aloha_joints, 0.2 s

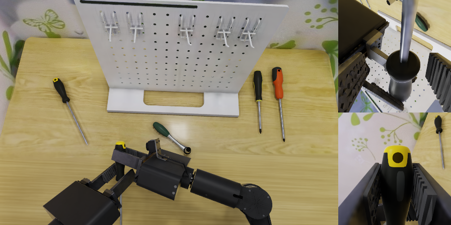R joints -93 84 74 -95 85 53 -17, 458 -16 174, 36 93 -13, 33 -25 -91, 25. L joints 92 107 98 97 -30 -50 8, 418 -13 163, 65 -63 -43, 26 72 -65, 53. Camera 399 -104 669, 29 -3 -96, -3 -100 2
[1.602, 1.862, 1.713, 1.689, -0.530, -0.865, 0.140, 0.67, -1.625, 1.471, 1.297, -1.656, 1.489, 0.928, -0.303, 0.31]

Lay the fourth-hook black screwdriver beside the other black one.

[1.595, 1.855, 1.708, 1.687, -0.538, -0.870, 0.142, 0.67, -1.625, 1.471, 1.297, -1.656, 1.488, 0.928, -0.302, 0.00]
